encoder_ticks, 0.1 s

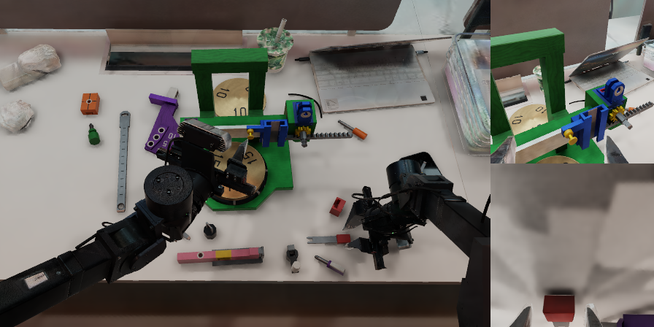R joints 5 111 67 -46 -27 88, 320 -199 17, -6 45 -89, -99 -13 0, 34. L joints -41 80 51 21 -22 -3, 376 60 274, 93 -33 -18, -33 -94 3, 55. Camera 17 -5 862, 48 4 -88, 11 -99 1
2101,3308,2807,1523,1742,3044,34,1585,2959,2627,2282,1803,2009,55

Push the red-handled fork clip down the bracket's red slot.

2102,3309,2803,1531,1748,3047,31,1585,2959,2627,2282,1803,2009,54
